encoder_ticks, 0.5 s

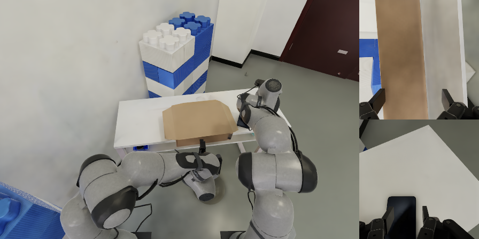R joints 32 19 -49 -105 15 148 1, 727 -476 896, 49 -20 -85, -39 -92 0, 49. L joints -9 12 -47 -133 111 122 -48, 485 -111 790, 93 -4 -36, -36 3 -93, 88. Camera -54 8 1706, 63 1 -78, -1 -100 -1
2417,2260,1492,856,2218,3735,2055,49,1950,2188,1512,530,3309,3437,1502,88

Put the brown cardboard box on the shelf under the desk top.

2417,2260,1492,856,2218,3735,2055,49,1957,2176,1517,531,3324,3437,1489,88
